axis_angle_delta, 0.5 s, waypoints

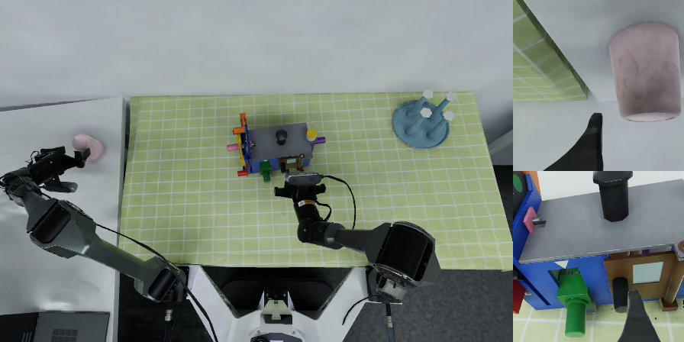R 301 -64 105, 86 15 -50, 9 -99 -14, 33. L 386 632 102, 71 -8 -70, 10 99 -1, 79. Camera -4 -1 999, 33 5 -94, 0 -100 -6

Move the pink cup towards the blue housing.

right rotation: -0.82 0.05 -0.57 0.1; gripper: 3.2
left position: 4.3 0.1 -3.8; rotation: 0.33 0.10 -0.94 1.5; gripper: 7.9
